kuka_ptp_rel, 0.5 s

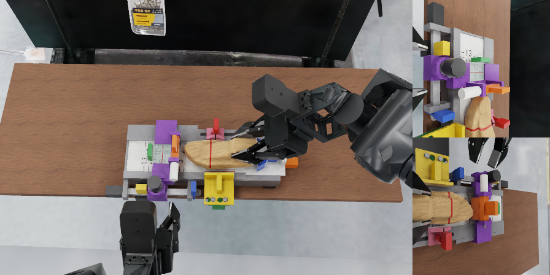R joints -56 -41 77 -83 -32 17 51, 476 -73 193, -3 70 -71, 100 3 -2, 30. L joints 4 31 -49 -120 46 20 63, 362 75 146, 82 1 -57, 3 -100 1, 47. Camera 144 -27 936, 42 2 -91, 5 -100 0

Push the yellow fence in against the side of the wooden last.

R: PTP_REL {A1 0.08, A2 0.03, A3 0.10, A4 0.15, A5 0.00, A6 -0.04, A7 0.17}
R: GRIP(0.0)
L: PTP_REL {A1 -5.32, A2 -9.00, A3 0.93, A4 -2.15, A5 9.15, A6 12.69, A7 10.41}
L: GRIP(30.6)
